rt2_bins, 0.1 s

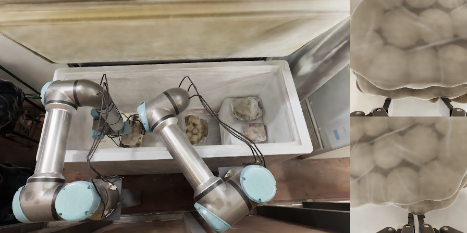R 442 175 118, -17 19 -97, 96 -17 -21, 7. L 464 345 105, -12 -22 -97, -98 18 8, 68. Camera -16 -27 1529, 36 -2 -93, -9 -100 -1

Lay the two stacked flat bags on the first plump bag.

0 127 126 127 128 128 128 234 128 130 128 128 128 128 58
